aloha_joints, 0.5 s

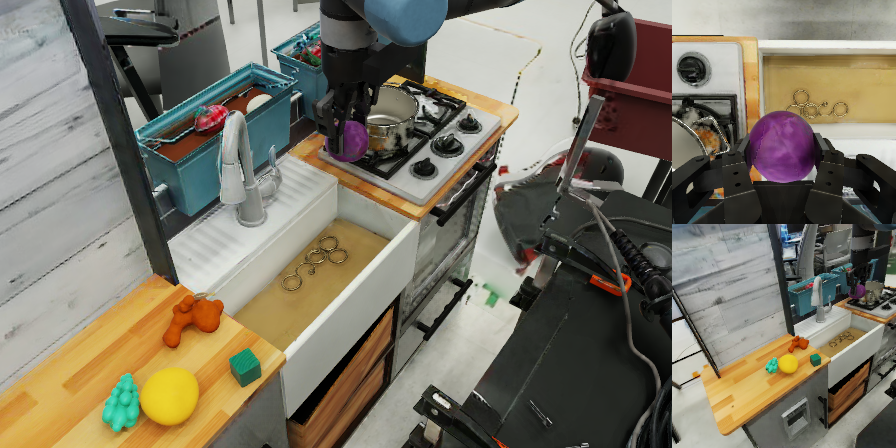R joints -203 -43 85 -131 -90 153, 698 -152 133, -1 0 -100, -7 100 0, 49. Camera 241 406 660, 46 -54 -70, -76 -65 0
[-3.545, -0.754, 1.476, -2.285, -1.571, 2.668, 0.58]

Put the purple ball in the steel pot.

[-3.585, -0.770, 1.420, -2.224, -1.575, 2.628, 0.10]
